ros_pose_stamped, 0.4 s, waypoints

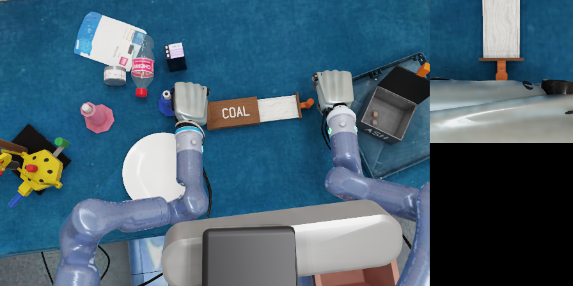R 511 -276 79, -1 26 -97, 100 6 0, 34, tips -34 82 131, -32 137 132, -28 83 92, -42 84 79, -72 97 92. L 494 44 88, 1 0 -100, 98 -20 1, 11, tips 15 86 121, 13 121 122, 15 85 84, 29 85 71, 58 99 87. Camera 239 3 1121, 16 -1 -99, -6 -100 0
right_pose: {position: {x: 0.5106, y: -0.2763, z: 0.0794}, orientation: {x: -0.680, y: -0.721, z: -0.090, w: 0.094}}
right_gripper: {position: 0.0339}
right_thumb: {thumb_x: -0.0338, thumb_y: 0.0817, thumb_z: 0.1309}
right_index: {index_x: -0.0322, index_y: 0.1369, index_z: 0.1323}
right_middle: {middle_x: -0.0278, middle_y: 0.0833, middle_z: 0.0919}
right_ring: {ring_x: -0.0420, ring_y: 0.0843, ring_z: 0.0786}
right_little: {little_x: -0.0716, little_y: 0.0974, little_z: 0.0924}
left_pose: {position: {x: 0.4940, y: 0.0441, z: 0.0881}, orientation: {x: 0.773, y: 0.634, z: 0.003, w: 0.003}}
left_gripper: {position: 0.0108}
left_thumb: {thumb_x: 0.0153, thumb_y: 0.0858, thumb_z: 0.1211}
left_index: {index_x: 0.0125, index_y: 0.1208, index_z: 0.1219}
left_middle: {middle_x: 0.0150, middle_y: 0.0849, middle_z: 0.0844}
left_ring: {ring_x: 0.0292, ring_y: 0.0852, ring_z: 0.0710}
left_little: {little_x: 0.0579, little_y: 0.0988, little_z: 0.0873}

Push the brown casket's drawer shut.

right_pose: {position: {x: 0.5099, y: -0.2710, z: 0.0633}, orientation: {x: -0.680, y: -0.721, z: -0.090, w: 0.094}}
right_gripper: {position: 0.0396}
right_thumb: {thumb_x: -0.0337, thumb_y: 0.0820, thumb_z: 0.1307}
right_index: {index_x: -0.0321, index_y: 0.1363, index_z: 0.1322}
right_little: {little_x: -0.0716, little_y: 0.0975, little_z: 0.0925}
left_pose: {position: {x: 0.4941, y: 0.0374, z: 0.0678}, orientation: {x: 0.774, y: 0.634, z: 0.001, w: 0.003}}
left_gripper: {position: 0.0089}
left_thumb: {thumb_x: 0.0153, thumb_y: 0.0856, thumb_z: 0.1211}
left_index: {index_x: 0.0125, index_y: 0.1209, index_z: 0.1220}
left_little: {little_x: 0.0578, little_y: 0.0987, little_z: 0.0872}
